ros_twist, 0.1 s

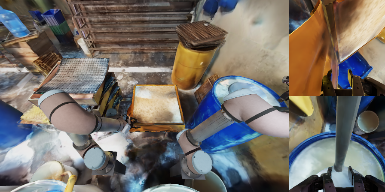R 362 -910 1112, 0 0 -100, -26 97 0, 41. L 302 78 785, 22 -89 -39, 81 -5 58, 40. Camera -109 -3 1724, 62 4 -78, 4 -100 -2

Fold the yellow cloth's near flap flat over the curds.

right_twist: {linear: {x: 0.000, y: 0.000, z: 0.000}, angular: {x: 0.00, y: 0.00, z: 0.00}}
right_gripper: {position: 0.040}
left_twist: {linear: {x: 0.040, y: -0.006, z: 0.030}, angular: {x: 0.01, y: 0.48, z: 0.22}}
left_gripper: {position: 0.040}
